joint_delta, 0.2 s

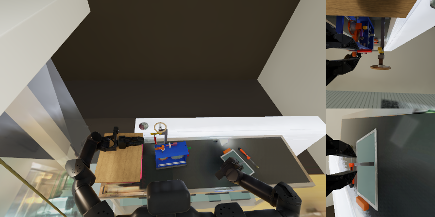R joints -72 -87 102 -117 58 26 73, 404 -561 55, 33 -64 -70, 89 46 0, 35. L joints -73 42 -70 -44 119 80 -44, 520 130 210, 10 -99 -5, 3 -5 100, 23. Camera -85 24 1179, 68 -4 -73, -3 -100 2

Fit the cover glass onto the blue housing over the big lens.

R504508502533484493468499 L500500500500500500500501
